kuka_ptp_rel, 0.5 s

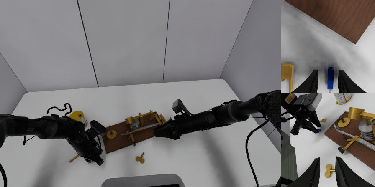R joints 2 111 -45 82 64 -113, 295 -93 126, 8 90 -42, 81 -30 -50, 19. L joints -28 106 -47 1 29 15, 272 166 18, 8 -6 -99, -68 -73 -1, 25. Camera -36 -13 635, 73 -4 -69, -7 -100 -1

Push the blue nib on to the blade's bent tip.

R: GRIP(18.2)
L: PTP_REL {A1 0.11, A2 0.01, A3 -0.01, A4 -0.43, A5 0.06, A6 0.08}
L: GRIP(0.0)
